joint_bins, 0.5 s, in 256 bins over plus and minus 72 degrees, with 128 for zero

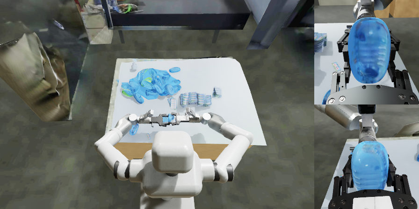R joints 64 41 -106 -71 80 -37 54, 412 -13 155, -1 100 0, 100 1 0, 59. L joints -45 37 77 -67 -62 -27 -60, 412 6 131, 1 -100 0, -100 -1 0, 59. Camera -152 45 1298, 51 3 -86, 3 -100 -2

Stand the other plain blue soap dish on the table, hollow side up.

128 128 128 128 128 128 128 255 128 128 128 128 128 128 128 183
